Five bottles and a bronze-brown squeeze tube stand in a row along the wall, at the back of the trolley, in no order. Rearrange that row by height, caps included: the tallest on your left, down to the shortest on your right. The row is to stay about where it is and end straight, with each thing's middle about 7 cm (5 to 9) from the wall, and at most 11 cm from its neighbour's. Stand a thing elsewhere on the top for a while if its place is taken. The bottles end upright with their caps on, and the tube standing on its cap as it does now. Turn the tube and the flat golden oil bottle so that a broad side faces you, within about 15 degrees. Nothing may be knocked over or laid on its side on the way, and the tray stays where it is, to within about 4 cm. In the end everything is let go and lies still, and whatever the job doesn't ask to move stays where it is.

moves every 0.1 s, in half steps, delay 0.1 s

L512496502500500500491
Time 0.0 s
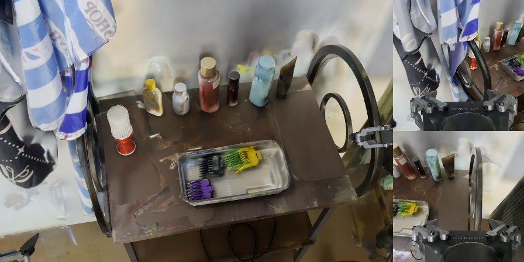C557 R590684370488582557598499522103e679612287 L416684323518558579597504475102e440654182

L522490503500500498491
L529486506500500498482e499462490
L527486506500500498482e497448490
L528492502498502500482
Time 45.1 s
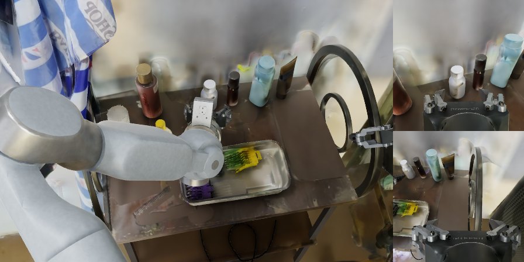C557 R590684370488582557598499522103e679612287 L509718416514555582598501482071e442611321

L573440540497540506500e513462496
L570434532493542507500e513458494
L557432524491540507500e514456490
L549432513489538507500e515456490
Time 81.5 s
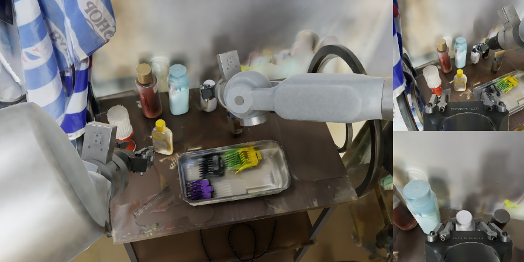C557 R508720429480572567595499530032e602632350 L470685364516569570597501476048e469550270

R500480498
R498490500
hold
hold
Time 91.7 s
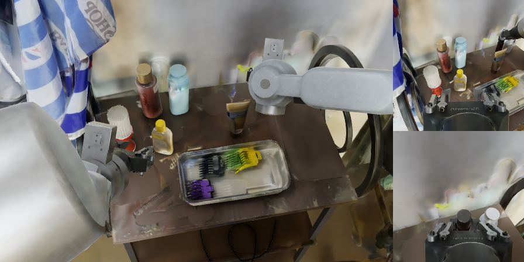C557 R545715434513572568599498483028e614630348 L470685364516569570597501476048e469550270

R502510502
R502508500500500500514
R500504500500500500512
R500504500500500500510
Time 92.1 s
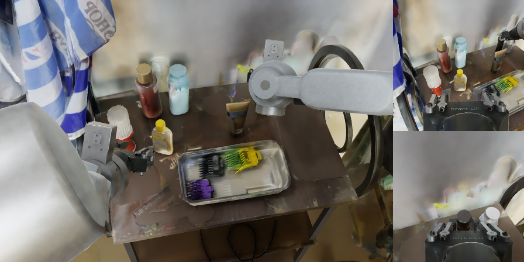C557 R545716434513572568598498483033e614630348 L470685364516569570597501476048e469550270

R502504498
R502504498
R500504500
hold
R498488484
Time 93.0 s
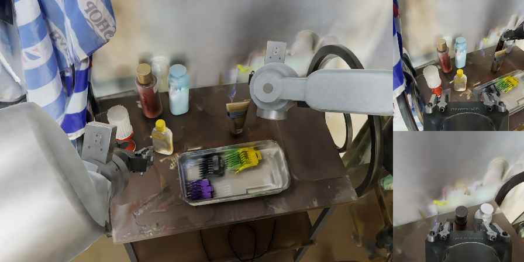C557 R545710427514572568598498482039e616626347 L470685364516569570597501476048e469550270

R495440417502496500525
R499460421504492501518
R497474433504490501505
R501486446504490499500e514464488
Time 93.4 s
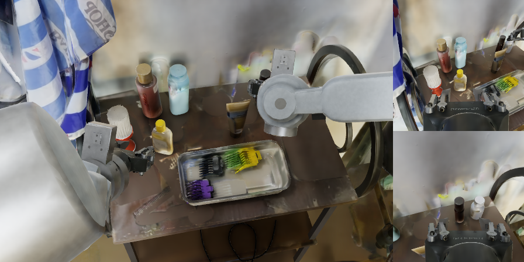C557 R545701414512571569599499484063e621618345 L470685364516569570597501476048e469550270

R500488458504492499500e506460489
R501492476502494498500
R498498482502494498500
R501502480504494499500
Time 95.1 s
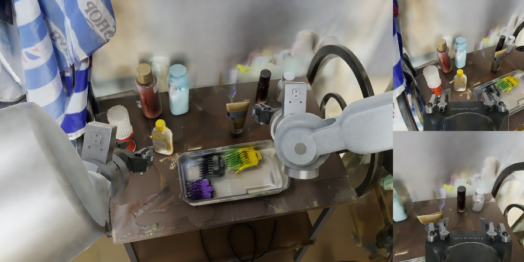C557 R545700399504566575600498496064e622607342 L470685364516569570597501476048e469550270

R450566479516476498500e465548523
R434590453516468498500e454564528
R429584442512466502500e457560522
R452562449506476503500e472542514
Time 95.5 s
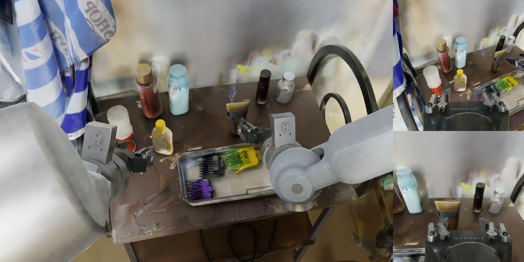C557 R533711395489556582599498514064e616615346 L470685364516569570597501476048e469550270

R481528475502490502500e489518505
R497510492
R500502498
hold
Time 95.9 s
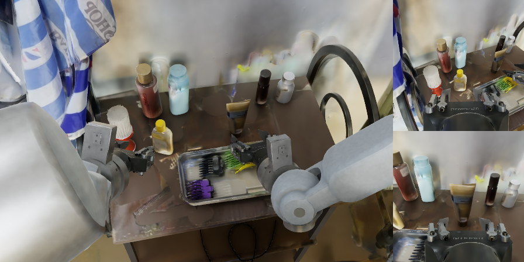C557 R529716391482554582598499522064e613620348 L470685364516569570597501476048e469550270

hold
R496512518
R491526537498500498500
R490536555e509550505
R490534557e510556503
R499526540
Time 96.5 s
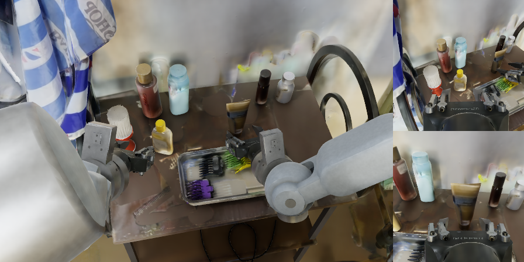C557 R527721397482555582597498523064e613625348 L470685364516569570597501476048e469550270

R497518534
R493518533
R496516526
R497512520
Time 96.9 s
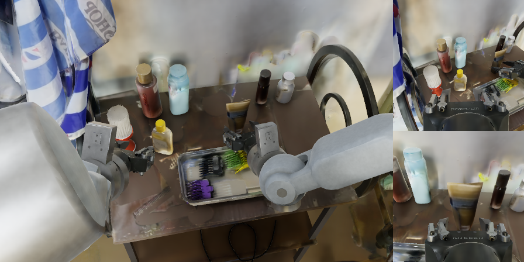C557 R526725404482555582598499522064e613630349 L470685364516569570597501476048e469550270

R496512518
R498508514500500500491
R499502506500500500491
R500500502500500500482
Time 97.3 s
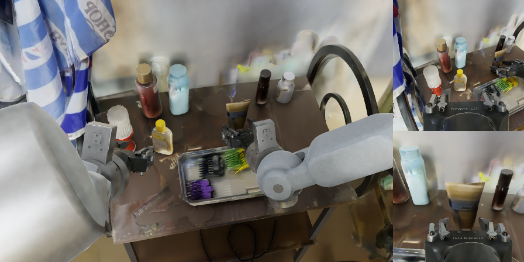C557 R525727406482555582598499522062e612631349 L470685364516569570597501476048e469550270

R500500502500502500482
R502500502500502500482
R500500502500500500482
R500500500500500500491
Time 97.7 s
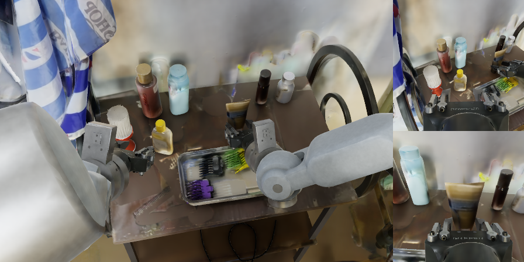C557 R525727407483555582598499522045e612632349 L470685364516569570597501476048e469550270

R502500500500500500491
R502494500500500500491
R502486500
R500476498
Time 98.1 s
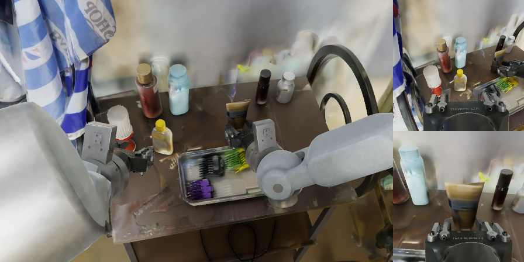C557 R526727407483555582598499522045e612631349 L470685364516569570597501476048e469550270

R499468496
R497478495
R496490497
hold
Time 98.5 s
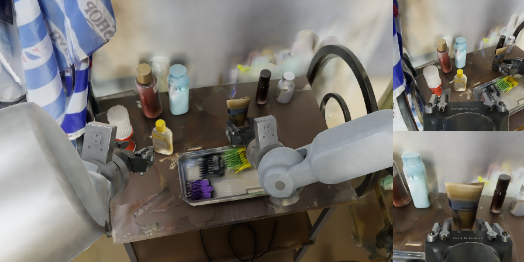C557 R526723406483555582598499522045e613629348 L470685364516569570597501476048e469550270

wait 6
R486496502
R469492504500502500490
R449492521500504500490
R440498538500506500490
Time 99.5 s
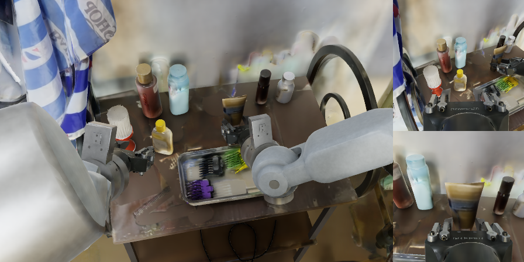C557 R522722406483555582598499521045e610629349 L470685364516569570597501476048e469550270

R459498533
R472502543502506500490
R474508557502508500490e469532502
R472504557502506502490e472532500
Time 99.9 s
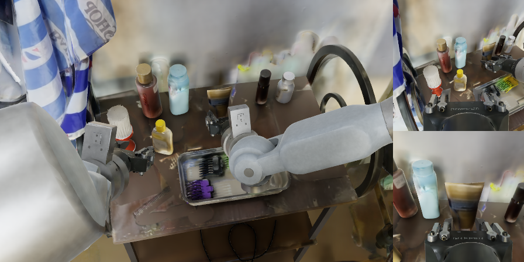C557 R513722414486555582598498518045e601632350 L470685364516569570597501476048e469550270

R478508558500506502490
R483512564500506500490
R488514559
R495518548
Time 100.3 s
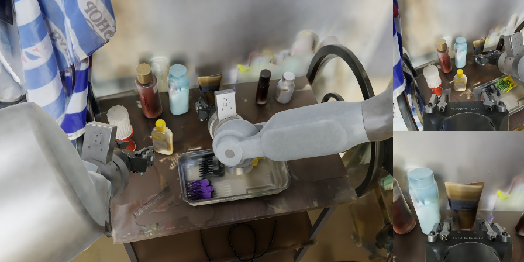C557 R509723425488555583599499515045e596637350 L470685364516569570597501476048e469550270

R498518530
R500514516
R501510506
R502510502
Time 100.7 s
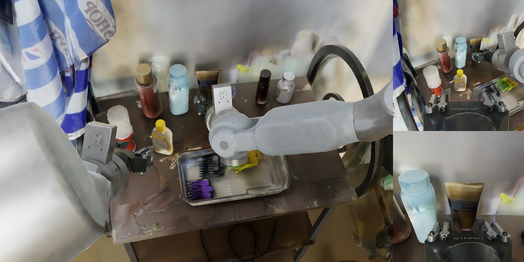C557 R508725430489554583599499514045e593640349 L470685364516569570597501476048e469550270

R500508500500502500515
R500506500500502500515
R500504500500500500512
R502504500
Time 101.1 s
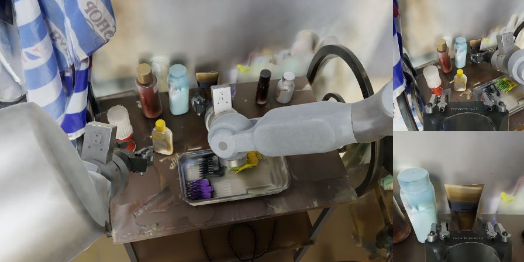C557 R508726430490554583599499513057e593640349 L470685364516569570597501476048e469550270

R502504500
R502504500
hold
R504492486
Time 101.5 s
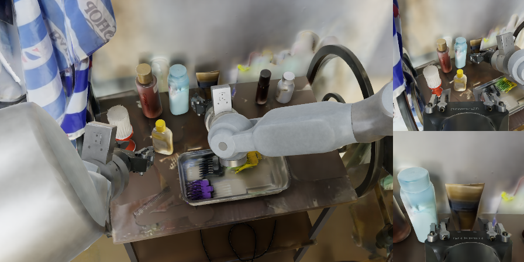C557 R508726430489555583599499513058e593640349 L470685364516569570597501476048e469550270

R506480471
R505464448
R505456434
R501456434
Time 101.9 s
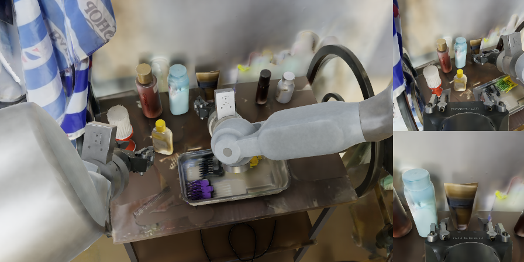C557 R510722424491554583599498512058e596637350 L470685364516569570597501476048e469550270

R500460437
R499476464
R496490485e506502501
R498496498e504508501
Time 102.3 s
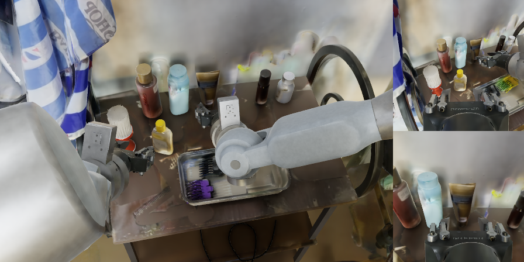C557 R510716415490554583599499513058e599632350 L470685364516569570597501476048e469550270

hold
R499500496
hold
hold
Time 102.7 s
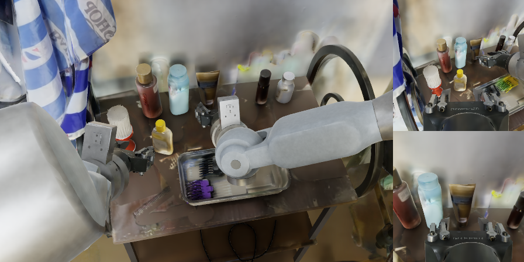C557 R510716414489554583599499513058e599632350 L470685364516569570597501476048e469550270

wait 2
R508494503e504492501
R529478512501498494500e520470499
R559454524504496488500e543438494
R591432531504494486500e567408485
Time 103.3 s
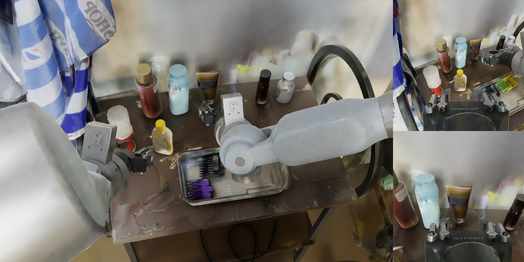C557 R514714415490555583599496514058e603628349 L470685364516569570597501476048e469550270

R617416528502494484500e587386471
R637404517498494484500e599372453
R646402496496496485500e608368430
R651402472493498489500e613374410
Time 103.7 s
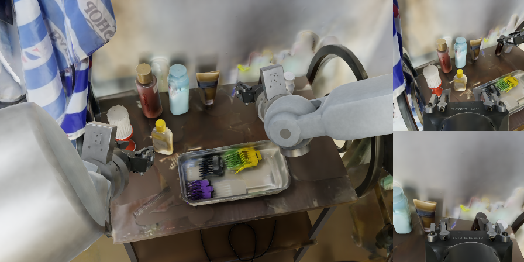C557 R538698419492557582597486519058e619607342 L470685364516569570597501476048e469550270

R641412445489498494500e616390393
R625422424486498500500e613408378
R599438409483498506500e604430375
R572452399485498510500e591454379
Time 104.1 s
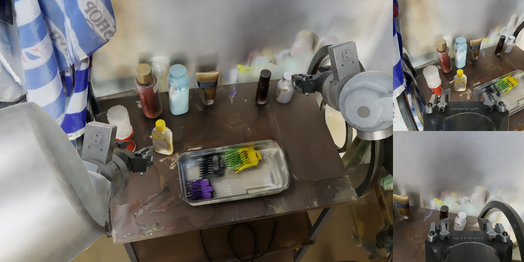C557 R564682408493565576597485522058e641587322 L470685364516569570597501476048e469550270

R546464399486496512500e579474392
R525476408486496514500e563488408
R510484429490496513500e546498432
R504490456495496507500e528500459
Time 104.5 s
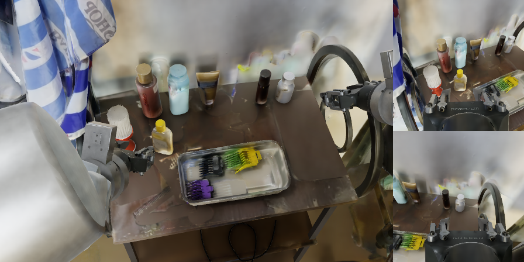C557 R573676389485571569597496525058e656581302 L470685364516569570597501476048e469550270

R503498480e510500483
hold
hold
hold
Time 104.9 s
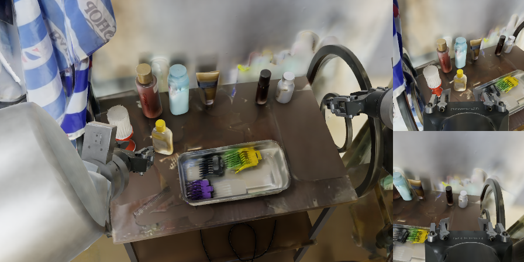C557 R573675385483572567596499526058e659581297 L470685364516569570597501476048e468551270

hold
L504506503500502500500e485506506
L509526511502506498500e451518522
L517548524504510499500e409540542
L519560537506510497500e380564550
L520556549513508494500e368584549
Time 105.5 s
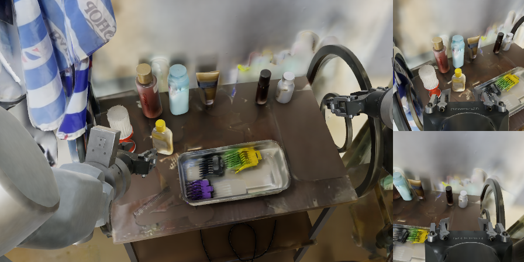C557 R573675385482572567596499526058e659581297 L472691367520568571596502471048e457557275

L511548554519502491500e369598541
L501538551519498491500e385600527
L492526541517494492500e412586512
L490512529513494496500e447556505
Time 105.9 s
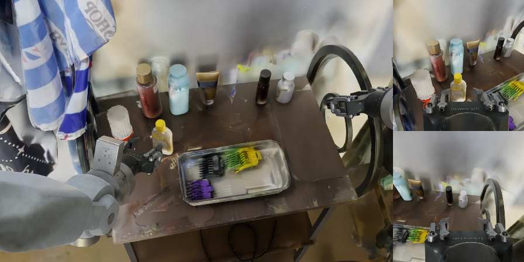C557 R573675385482572567596499526058e659581297 L473700377524557578595501470048e434573282

L494506511505496497500e480524501
hold
hold
hold
